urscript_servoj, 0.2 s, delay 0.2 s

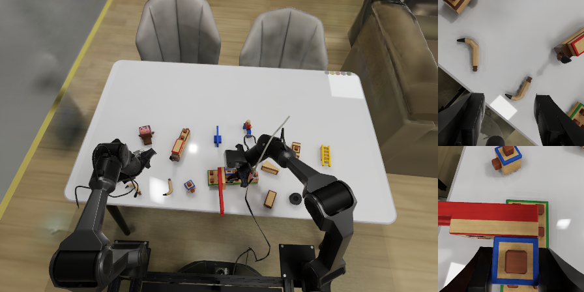R joints 28 109 -78 35 52 -86, 303 -1 88, -9 52 -85, 99 16 -1, 31. L joints 3 74 -60 0 68 -45, 247 297 177, 26 1 -97, 66 -73 17, 41. Camera -101 13 960, 51 4 -86, 7 -100 0
servoj([0.4957, 1.9078, -1.3644, 0.6181, 0.9129, -1.4935]) # right
rq_move(172) # right
servoj([0.0585, 1.2994, -1.0523, -0.0016, 1.1851, -0.7832]) # left
rq_move(146) # left

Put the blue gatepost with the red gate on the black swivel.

servoj([0.4957, 1.9087, -1.3749, 0.6025, 0.9199, -1.4800]) # right
rq_move(255) # right
rq_move(144) # left
